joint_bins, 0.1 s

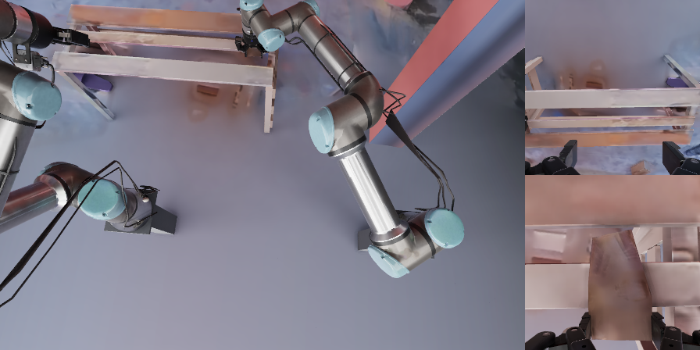R joints 125 -20 25 -99 -93 -146, 681 116 444, 9 0 -100, 1 -100 0, 62. L joints 72 -127 111 -102 -82 -14, 369 557 847, 49 -1 -87, 3 100 0, 87. Camera -143 19 1517, 28 2 -96, 8 -100 1

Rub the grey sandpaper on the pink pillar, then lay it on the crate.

128 128 128 128 128 128 139 128 128 128 128 128 128 255
